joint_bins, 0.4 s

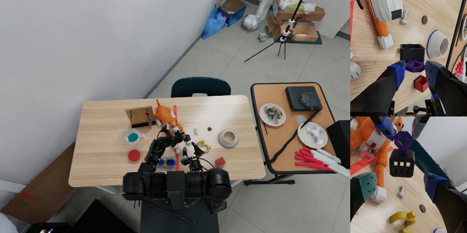R joints -14 6 -18 63 -32 -30 32, 279 -75 114, 97 26 -1, 19 -70 69, 57. L joints -12 -6 25 88 -62 30 47, 319 -38 143, 43 -61 -66, 18 -66 73, 24. Camera -122 -6 1276, 46 1 -89, -2 -100 -1

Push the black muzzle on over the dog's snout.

139 124 129 118 133 134 129 135 128 128 128 128 128 128 128 0
